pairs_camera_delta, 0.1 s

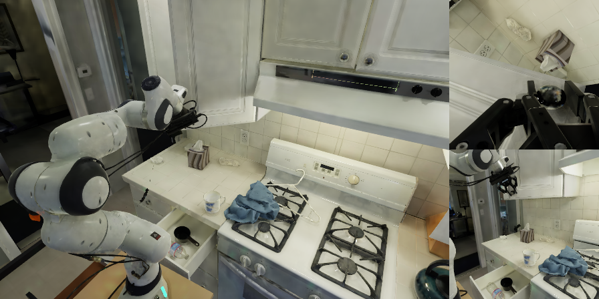R -167 -117 1128, 22 29 93, -91 41 9, 33. Camera 980, 0 -86 -52

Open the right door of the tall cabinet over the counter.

position x=+27 y=+28 z=-38 rotation rx=-0.2 ry=-2.8 rz=-2.5 grip=-33
